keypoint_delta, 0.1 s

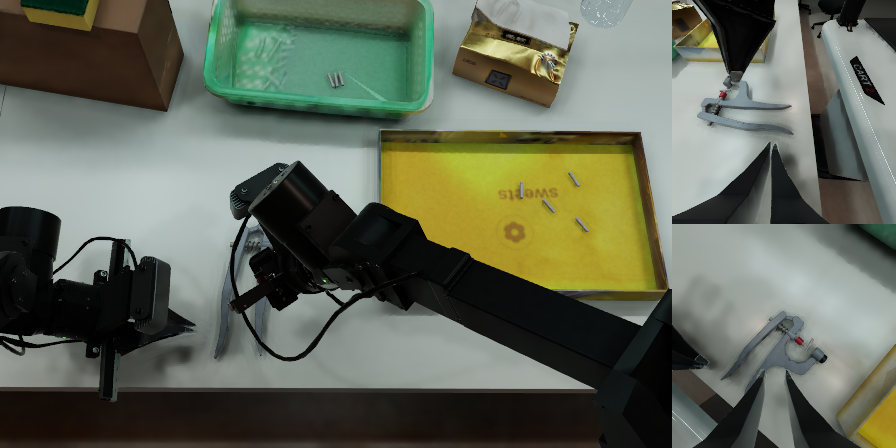R -46 786 280, -36 90 26, 80 15 58, 21. L -151 810 221, 82 57 2, 1 1 -100, 0. Camera 850, 2 92 39, 100 -2 0

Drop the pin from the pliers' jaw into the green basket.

R481492536556523491560515463 L500499499500501501500501501
